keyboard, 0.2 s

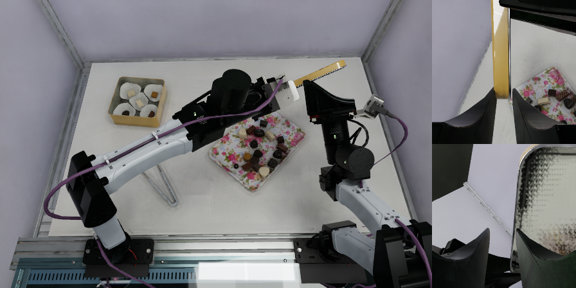R 207 567 473, -21 -63 75, 34 67 66, 30. L 133 617 488, 81 22 54, 38 51 -77, 17. Camera 948, -2 87 49, 100 2 0

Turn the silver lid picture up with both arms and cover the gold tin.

R> d7 f17 s11 k3 e1 l4 L> x17
